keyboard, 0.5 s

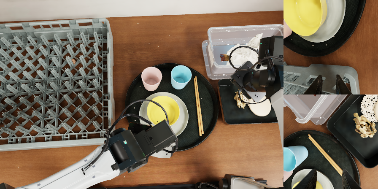R 300 670 304, 0 92 39, 69 28 -66, 29. L -7 718 148, 5 91 41, -14 41 -90, 17. Camera 885, 0 93 37, 100 0 0

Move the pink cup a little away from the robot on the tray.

esc
